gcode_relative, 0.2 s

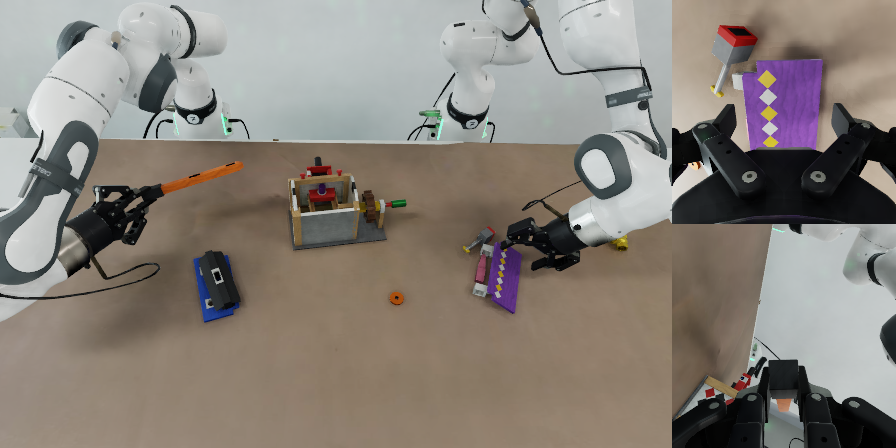R 485 -391 165, -85 49 -21, -36 -24 90, 23. L 554 402 44, -17 -40 -90, 33 84 -43, 88. Camera 1073 -34 853, -60 3 -80, 2 100 3

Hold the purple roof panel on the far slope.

T1 G91 G1 X-0.6 Y-1.5 Z2.8 A-2.3 B3.5 C-2.0 S0.0
T2 G91 G1 X-0.3 Y-1.4 Z-2.9 A0.1 B-0.1 C0.2 S87.5
